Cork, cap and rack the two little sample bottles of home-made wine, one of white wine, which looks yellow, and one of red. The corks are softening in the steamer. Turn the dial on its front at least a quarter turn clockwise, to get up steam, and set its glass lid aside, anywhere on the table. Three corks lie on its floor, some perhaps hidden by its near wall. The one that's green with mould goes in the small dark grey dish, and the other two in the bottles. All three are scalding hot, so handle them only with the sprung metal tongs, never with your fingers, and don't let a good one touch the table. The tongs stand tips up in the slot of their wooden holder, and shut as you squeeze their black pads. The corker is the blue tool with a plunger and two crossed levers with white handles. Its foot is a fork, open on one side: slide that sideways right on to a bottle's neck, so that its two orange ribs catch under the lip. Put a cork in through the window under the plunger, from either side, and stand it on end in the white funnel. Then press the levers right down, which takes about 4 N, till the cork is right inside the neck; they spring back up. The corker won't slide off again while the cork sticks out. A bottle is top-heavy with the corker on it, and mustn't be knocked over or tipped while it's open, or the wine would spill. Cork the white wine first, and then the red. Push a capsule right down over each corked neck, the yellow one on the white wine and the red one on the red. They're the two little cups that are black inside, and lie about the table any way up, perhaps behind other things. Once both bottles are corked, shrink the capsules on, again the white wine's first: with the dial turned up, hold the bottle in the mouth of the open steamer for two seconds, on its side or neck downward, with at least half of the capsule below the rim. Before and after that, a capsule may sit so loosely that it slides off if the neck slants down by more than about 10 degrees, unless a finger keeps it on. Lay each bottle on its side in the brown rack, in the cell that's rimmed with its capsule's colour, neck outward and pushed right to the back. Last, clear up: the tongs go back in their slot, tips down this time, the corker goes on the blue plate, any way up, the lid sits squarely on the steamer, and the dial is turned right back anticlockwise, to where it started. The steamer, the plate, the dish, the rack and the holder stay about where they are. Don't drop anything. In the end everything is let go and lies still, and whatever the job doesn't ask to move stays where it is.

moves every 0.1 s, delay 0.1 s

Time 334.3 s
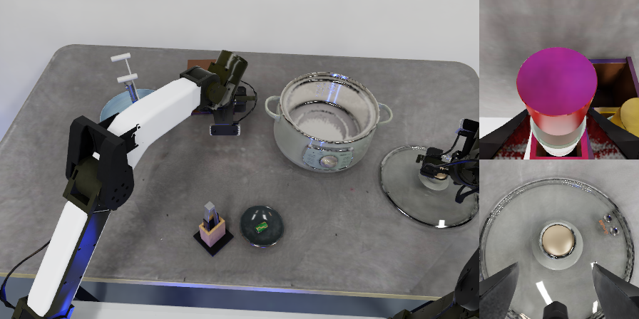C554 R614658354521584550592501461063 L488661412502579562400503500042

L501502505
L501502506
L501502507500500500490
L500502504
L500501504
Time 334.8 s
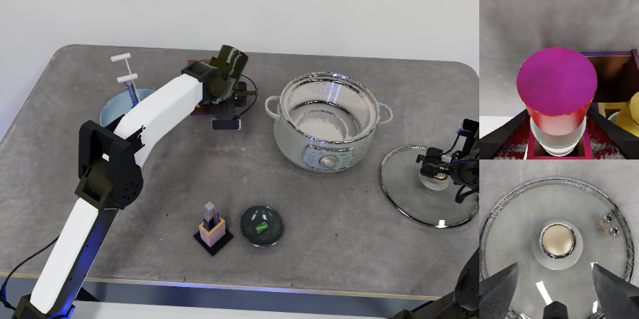C554 R614658354521584550592501461063 L488661415502579562400503500042

L500500506
L501501507
L501502505
L501502501
L501502499
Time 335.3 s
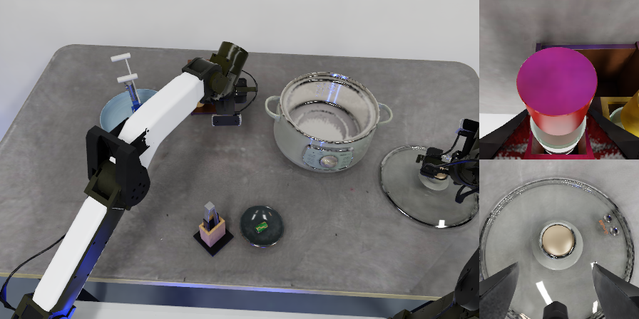C554 R614658354521584550592501461063 L488661418501578562400503499042

hold
hold
L501501500499501499514
L501500500499501499514
L501501500500500499512
L500506498
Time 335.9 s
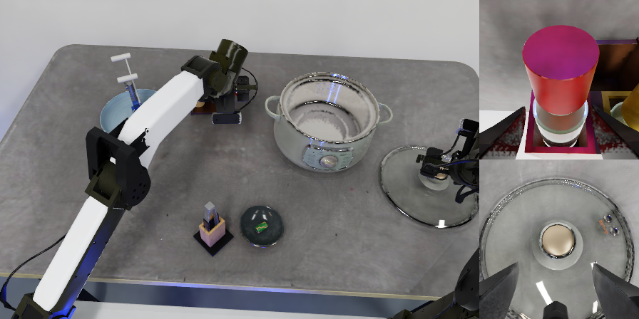C554 R614658354521584550592501461063 L489660419502578563400504500054

L499505498
hold
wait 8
L500488494
L499474489
L499473478500500500460
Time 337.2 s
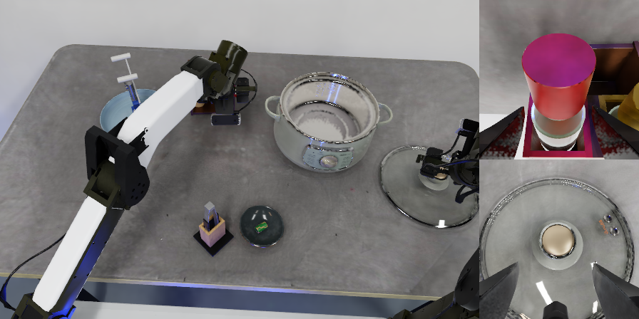C554 R614658354521584550592501461063 L488659417502579562400503500055

L502481469500501500460
L505491467501500500460
L504497468502499500479
L502504471
L502506474
